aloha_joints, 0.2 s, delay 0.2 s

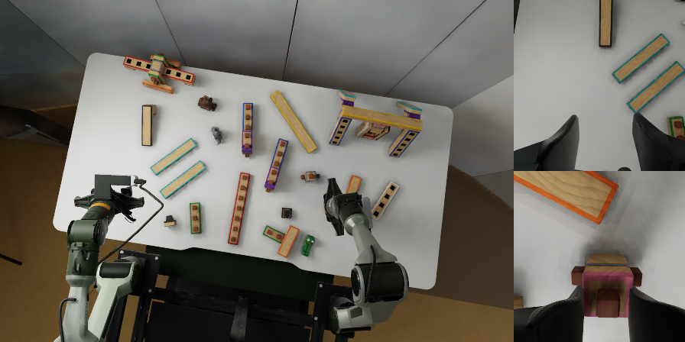R joints 14 108 -48 -4 33 90, 278 -240 46, 0 -1 -100, -95 -30 0, 31. L joints 8 52 -38 1 52 -1, 216 341 227, 45 11 -89, 17 -99 -4, 46. Camera 210 -23 1295, 11 2 -99, 18 -98 0
[0.132, 0.910, -0.665, 0.011, 0.911, -0.013, 0.46, 0.236, 1.885, -0.834, -0.064, 0.577, 1.564, 0.31]

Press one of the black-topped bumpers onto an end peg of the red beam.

[0.132, 0.910, -0.665, 0.011, 0.911, -0.013, 0.46, 0.231, 1.888, -0.834, -0.064, 0.577, 1.559, 0.49]
